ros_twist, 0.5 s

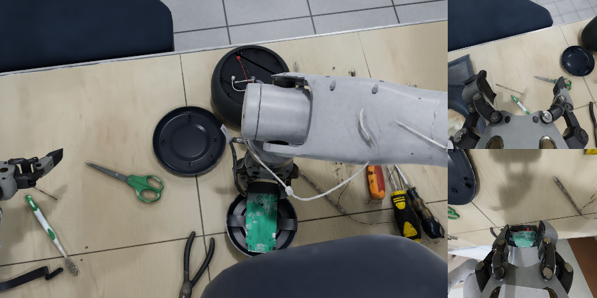R 357 -52 70, -14 4 -99, -22 -98 -1, 56. L 455 346 165, 76 -22 -61, -26 -96 2, 121. Camera 176 47 856, 31 -4 -95, -14 -99 0

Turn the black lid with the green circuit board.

right_twist: {linear: {x: 0.004, y: -0.041, z: -0.020}, angular: {x: 0.00, y: 0.01, z: -0.71}}
right_gripper: {position: 0.031}
left_twist: {linear: {x: 0.000, y: 0.000, z: 0.000}, angular: {x: 0.00, y: 0.00, z: 0.00}}
left_gripper: {position: 0.121}
